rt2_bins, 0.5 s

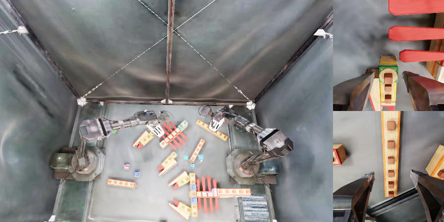R 236 -301 73, 0 2 -100, 84 -55 -1, 55. L 192 87 49, -2 3 -100, -72 -70 0, 46. Camera -220 17 1235, 43 -1 -90, 2 -100 2

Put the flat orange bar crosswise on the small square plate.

0 128 128 118 128 128 128 51 128 128 128 128 128 128 81
